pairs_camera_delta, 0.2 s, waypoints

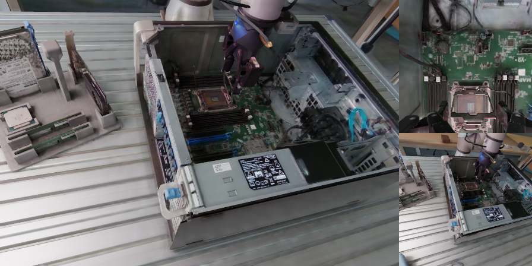R 75 -123 618, -18 57 80, 27 81 -52, 68. Camera 497, 18 -58 -80

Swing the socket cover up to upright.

position x=-10 y=+3 z=-4 rotation rx=-0.4 ry=+0.4 rz=+0.1 grip=-1
